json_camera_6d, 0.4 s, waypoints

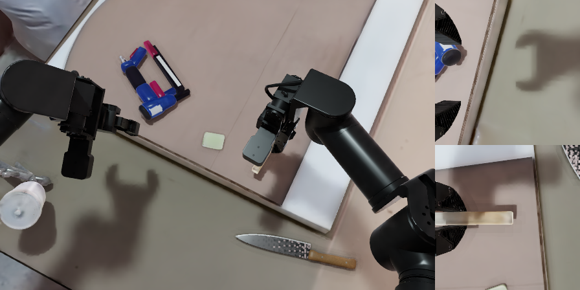R 136 0 1021, 0 38 93, -85 -49 20, 17. L -242 -42 943, 2 11 99, -98 -17 4, 77. Camera 1042, 0 -37 -93
{"right": {"position": [0.136, 0.000, 1.021], "rotation": [-0.527, 0.788, -0.317, -0.850, -0.488, 0.201], "gripper": 0.017}, "left": {"position": [-0.242, -0.042, 0.943], "rotation": [-0.173, 0.979, -0.108, -0.985, -0.170, 0.038], "gripper": 0.077}}

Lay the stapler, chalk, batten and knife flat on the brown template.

{"right": {"position": [0.118, -0.005, 1.033], "rotation": [-0.521, 0.792, -0.320, -0.854, -0.481, 0.198], "gripper": 0.004}, "left": {"position": [-0.242, -0.042, 0.943], "rotation": [-0.172, 0.979, -0.107, -0.985, -0.169, 0.038], "gripper": 0.077}}
